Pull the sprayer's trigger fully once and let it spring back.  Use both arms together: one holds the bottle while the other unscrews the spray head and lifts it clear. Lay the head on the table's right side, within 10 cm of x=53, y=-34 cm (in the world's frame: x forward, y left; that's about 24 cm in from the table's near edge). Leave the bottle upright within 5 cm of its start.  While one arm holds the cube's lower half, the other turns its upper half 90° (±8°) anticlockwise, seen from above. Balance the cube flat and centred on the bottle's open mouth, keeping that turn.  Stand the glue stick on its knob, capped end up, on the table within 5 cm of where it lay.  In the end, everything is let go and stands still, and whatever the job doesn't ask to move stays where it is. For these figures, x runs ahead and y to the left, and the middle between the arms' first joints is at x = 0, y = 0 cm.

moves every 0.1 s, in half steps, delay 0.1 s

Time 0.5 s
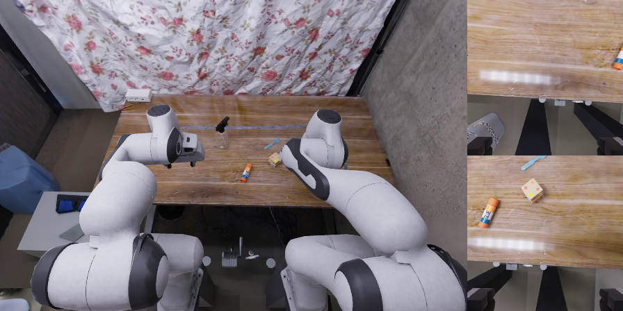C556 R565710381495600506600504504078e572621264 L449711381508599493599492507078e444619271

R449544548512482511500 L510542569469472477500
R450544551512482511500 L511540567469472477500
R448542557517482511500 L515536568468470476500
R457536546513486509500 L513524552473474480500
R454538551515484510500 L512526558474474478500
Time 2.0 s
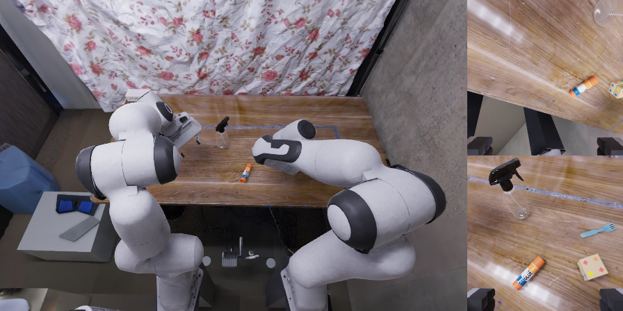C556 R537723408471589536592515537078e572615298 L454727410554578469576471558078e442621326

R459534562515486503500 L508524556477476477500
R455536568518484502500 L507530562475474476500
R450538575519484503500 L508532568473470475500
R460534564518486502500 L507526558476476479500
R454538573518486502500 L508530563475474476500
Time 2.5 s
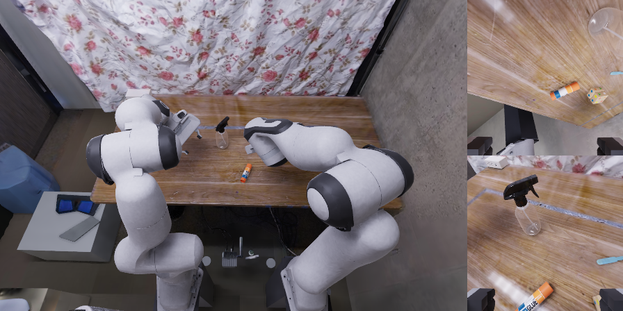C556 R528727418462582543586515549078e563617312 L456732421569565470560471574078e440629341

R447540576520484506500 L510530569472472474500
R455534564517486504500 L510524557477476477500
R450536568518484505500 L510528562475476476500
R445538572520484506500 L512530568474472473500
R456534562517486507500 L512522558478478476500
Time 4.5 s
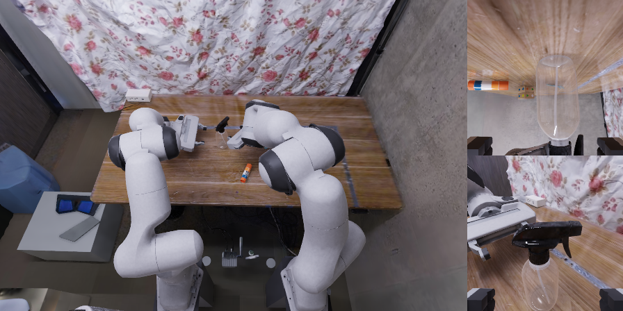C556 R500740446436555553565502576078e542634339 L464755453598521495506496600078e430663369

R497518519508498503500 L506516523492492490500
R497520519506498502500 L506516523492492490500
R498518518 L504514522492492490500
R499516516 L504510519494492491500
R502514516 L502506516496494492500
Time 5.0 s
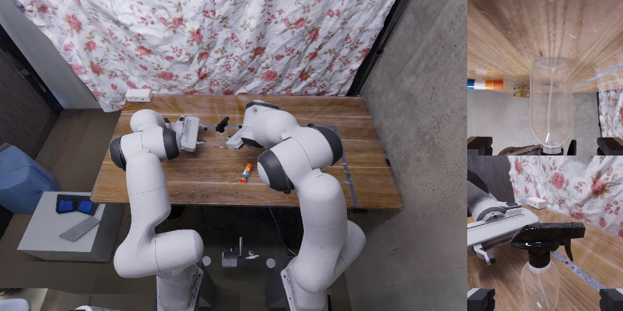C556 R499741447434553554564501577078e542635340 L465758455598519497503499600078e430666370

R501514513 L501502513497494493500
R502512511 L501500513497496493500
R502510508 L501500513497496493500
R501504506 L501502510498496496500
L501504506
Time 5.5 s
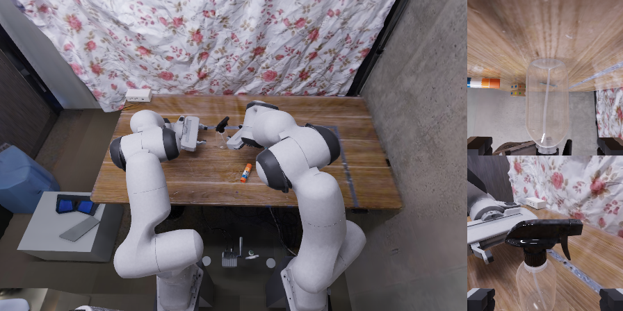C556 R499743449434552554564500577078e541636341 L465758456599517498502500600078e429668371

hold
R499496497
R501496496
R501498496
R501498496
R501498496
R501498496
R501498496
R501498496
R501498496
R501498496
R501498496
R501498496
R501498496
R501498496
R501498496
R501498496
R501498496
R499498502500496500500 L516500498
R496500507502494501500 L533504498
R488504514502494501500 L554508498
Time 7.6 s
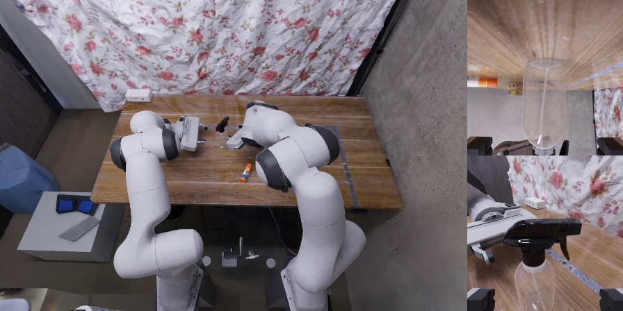C556 R499743449434552554564500577078e541637342 L466758457599516499501500600078e429669371

R481510521500492500500 L570512496
R472516532500494500500 L580514495
R461524541 L580514495
R450534551 L567512494
R446540553 L551510495
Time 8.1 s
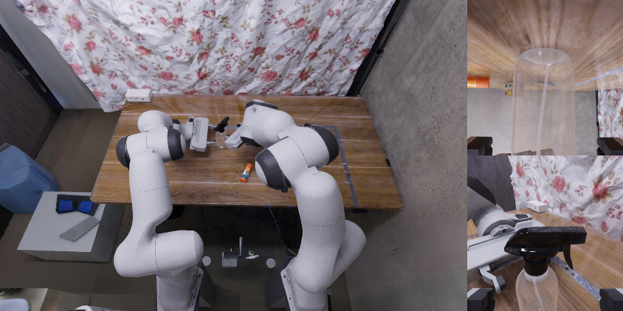C556 R497742450432550554562500578078e540638342 L479760457599515498502501600078e433669372

R449544552 L537508495
R455542549 L521506497
R463538545495500497500 L512504496
R469532539495502497500 L507504497
R473530537495502497500 L507504497
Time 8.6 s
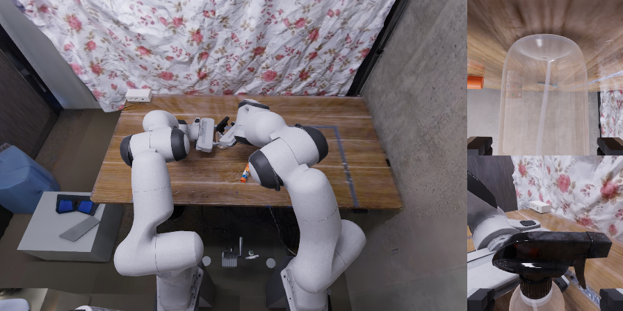C556 R490746455431550553561499580078e536643346 L485761456599516498502501600078e436669372

R475528534495502497500 L507504497
R480526530495502497500 L507504497
R481526528495502497500 L508504498
R480526527495502497500 L508504498
R481524526 L507502497
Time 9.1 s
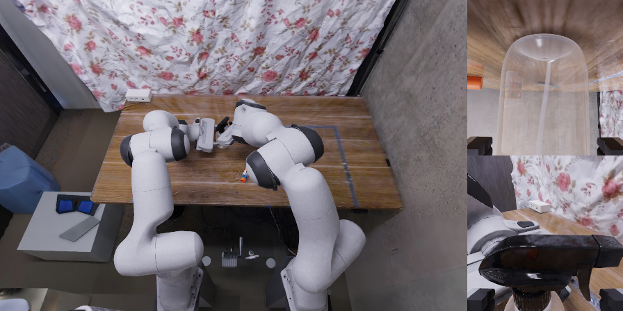C556 R487747458431550553561499579078e535646348 L485761456599516499501502600078e436669372

R481524526 L505502496
R485524523 L502502497
R488522521
R490522519
R490522519
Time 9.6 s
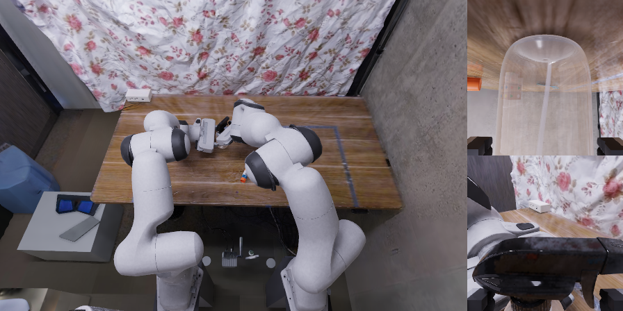C556 R486747458431550553561499579078e534647348 L486762456599516499501501600078e437668372

R490520519
R491518518
R491512513
R495506511
R498498506
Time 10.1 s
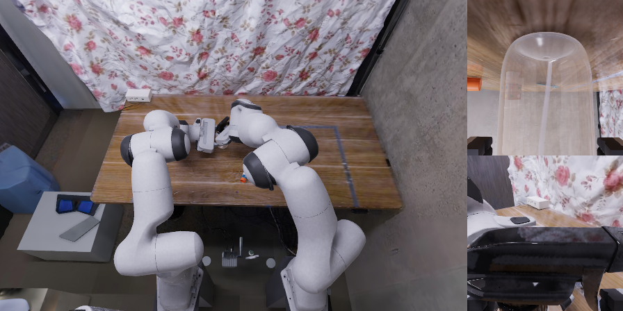C556 R485750460433552553562500579078e533649350 L486761456599516499501500600078e437668372

R502494501
R504494498
R503496495
R503496495
R503496495
R503496495
R503496495
R503496495
R503496495
R503496495
R503496495
R503496495
R502496494
R501496496
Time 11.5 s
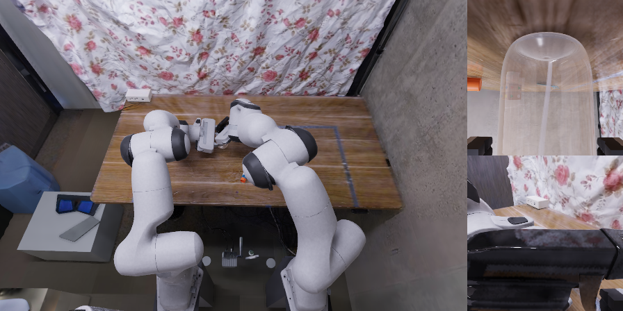C556 R485750461433552553562500579078e532650350 L486761456599516499501500600078e437668372

R499498497
hold
hold
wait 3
L500500500500500500478
L500500500500500500478
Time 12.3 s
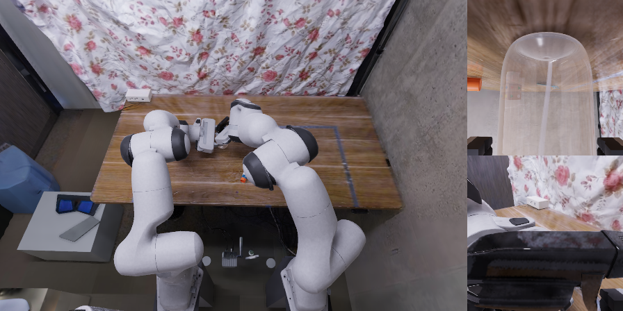C556 R485750461433552553562500579078e533650350 L486761456599516499501500600078e437668372

L500500500500500500493
L500500500500500500494
L500500500498500499494
L500500500500500500494
R498500499500498500493 L500502500500500500504
R496500495500498500493
R494500494500500500491
R496500492
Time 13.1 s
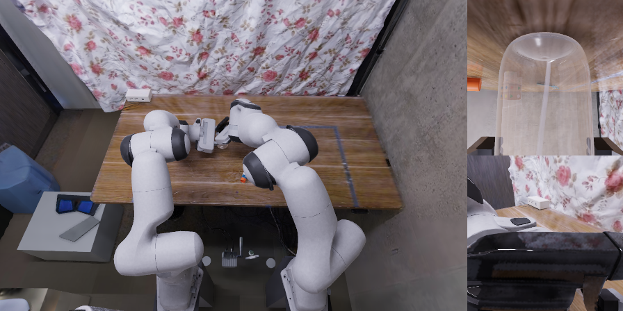C556 R485750461432552552561500579066e533650350 L486761456599516499501500600062e437668372

R497500493500500500479
R497500493500500500483
R502500497500502500495
R504498498
R504498498
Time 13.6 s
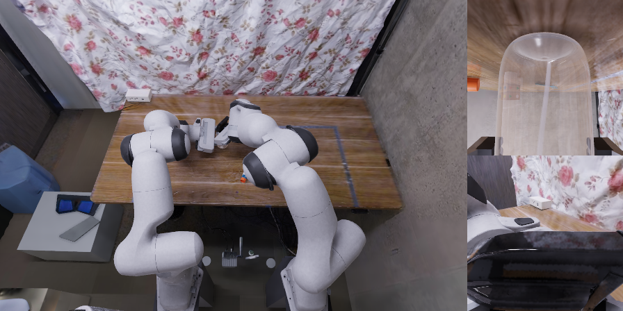C556 R484750460432552551560500580052e533649350 L486761456599516500500500600062e437668372

R504498498500502500506
R504498498
hold
hold
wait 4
R502500501500502500527
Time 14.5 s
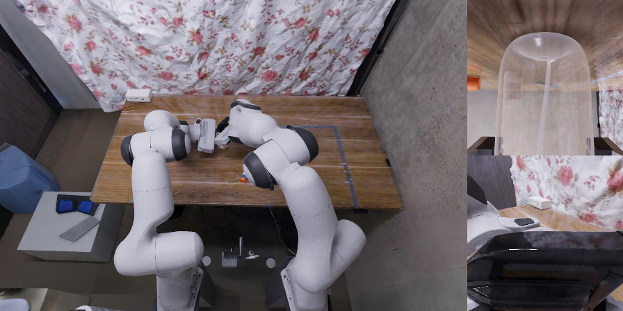C556 R484750459432552552561501579052e533649350 L486761456599516500500500600062e437668372

R501500503500502500527
R499500502501500498518
R496500499
R496502499
R496502499
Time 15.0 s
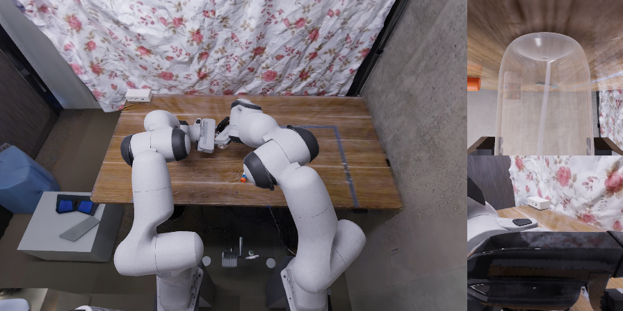C556 R485750460432552552561500579079e533649350 L486761456599516500500500600062e437668372

R499502504
R505502511
R526500498
R543498483
R552490469493502496500
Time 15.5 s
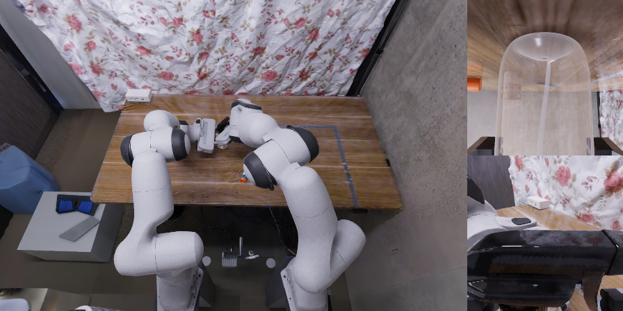C556 R486750460433552553561500579079e533648349 L486762456599516499501500600062e437668372

R554478459489502495500
R538462465477504487500
R520450473468508479500
R504442483460512473500
R492440487458514472500
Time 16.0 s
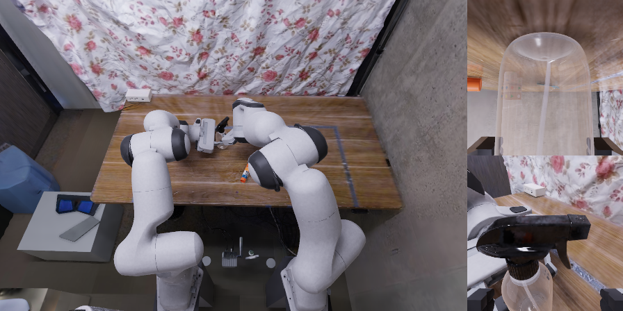C556 R495746455440564548564502577079e536642345 L486762456599516499501500600062e437668372

R487446487458514472500
R494452487458516470500
R501462491458524472489
R500470493459532475489
R496482495462538482500
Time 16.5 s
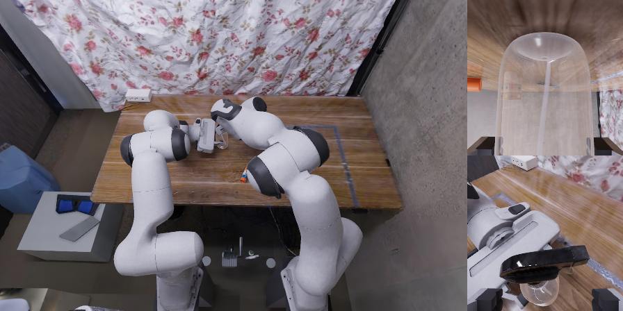C556 R492735453457584535573509568065e534638338 L486762456599516499501500600062e437668372

R492492502467544485500
R486496510470546487500
R483500518473548487500
R483504525474548485500
R481510528475548483500
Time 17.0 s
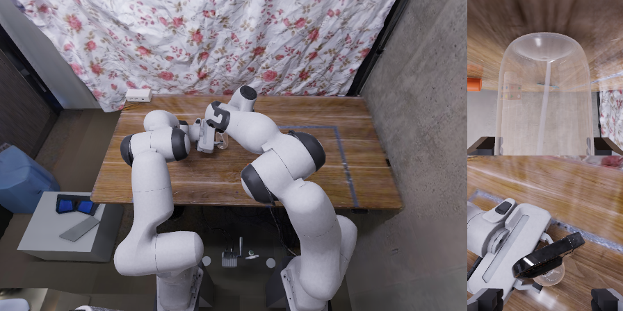C556 R491731451471592526589516543065e530637334 L486762456599516499501500600062e437668372

R481512533474548481500
R481512533474548481500
R481512533476550479500
R481510533476550479500
R481510533477550477500
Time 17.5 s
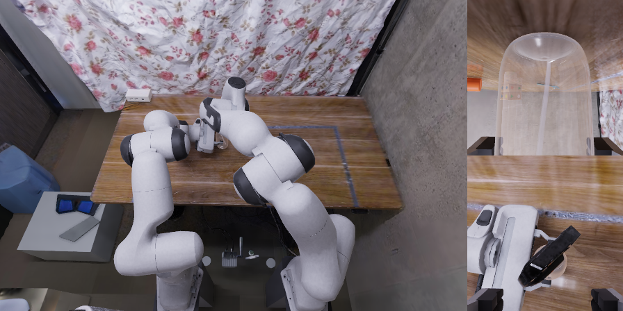C556 R488729452481597515598517512065e525642335 L486762456599516499501500600062e437668372

R482510531477548477500
R485514531479550477500
R489518531481552478500
R493526532486554478500
R499534531489554481500
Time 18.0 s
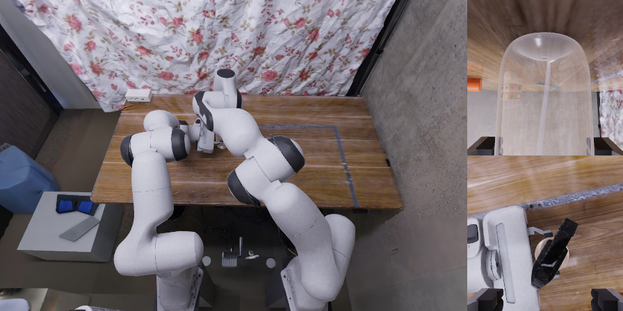C556 R484729453489599504597511479065e521648338 L486762456599516499501500600062e437668372

R503538528492556480500
R504540527492556483500
R503542524494550484500
R502544523496546485500
R501548520496532488500
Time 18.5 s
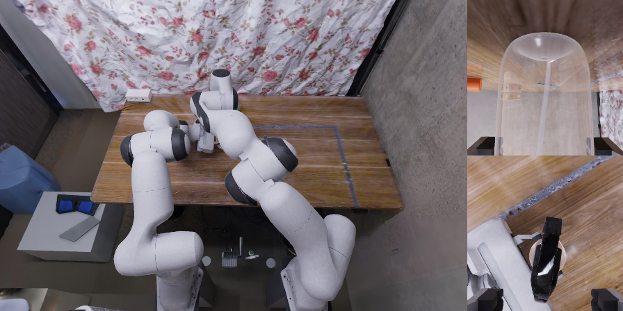C556 R484732454494600501587505450065e519653341 L486762456599516499501500600062e437668372

R501550520498520489500
R499548519498510492500
R499542519498508492500
R497540519500506493500
R496534521501506496500
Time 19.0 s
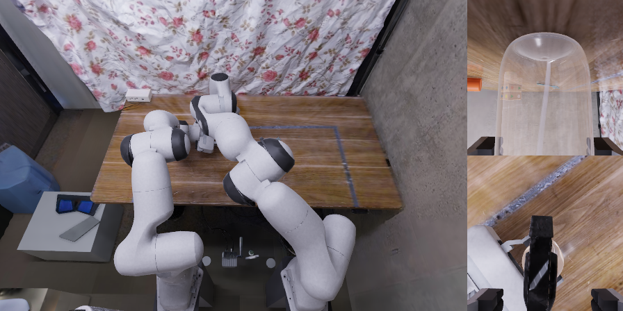C556 R485738454498600499580501441065e517657342 L486762456599516499501500600062e437668372

R496534521501506496494
R496534521501506496494
R494534520502506497500
R493532522502506497505
R494528520502506497500
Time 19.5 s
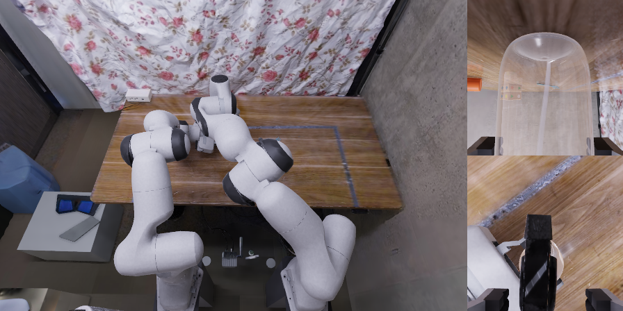C556 R485740454498600499580501440057e517658343 L486762456599516499501500600062e437668372

R494524520501506496500
R494522520501506496500
R494522520501504496500
R495522518
R495520518
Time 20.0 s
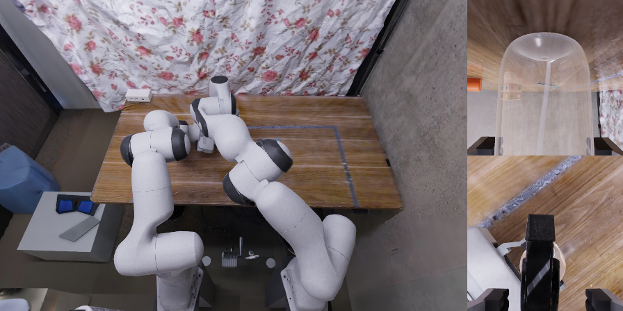C556 R485742455499600499580501439057e516659343 L486762456599516499501500600062e437668372

R496512514
R494502508
R496494502
R498490496
R502490494
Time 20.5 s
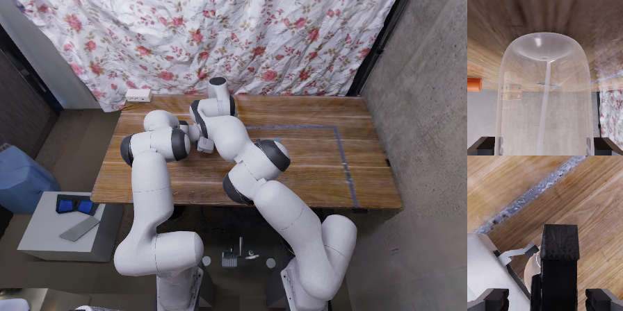C556 R484745457500600500579500439057e516663346 L486762456599516499501500600062e437668372

R505494496
R508494496
R508494496
R505494496
R503494495
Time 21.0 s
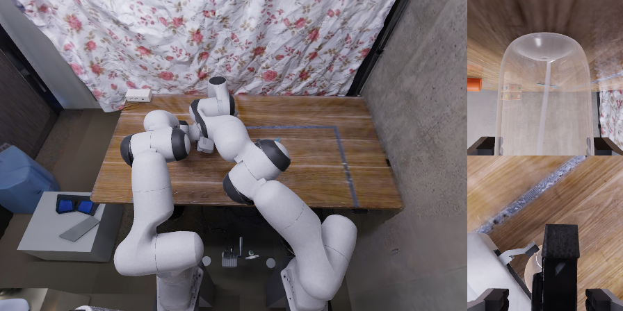C556 R484745457500600500579499439057e516663346 L486762456599516499501500600062e437668372

R502494494
R501496496
R501498496
R501500496
R501502496
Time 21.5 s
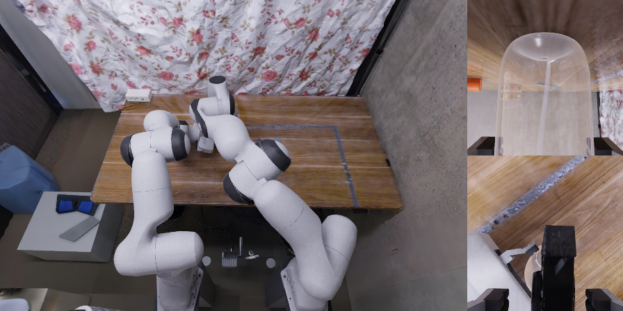C556 R484744457500600500579499439057e516662346 L486762456599516499501500600062e437668372

R501502496
R501502496
R501502496
R501502496
hold
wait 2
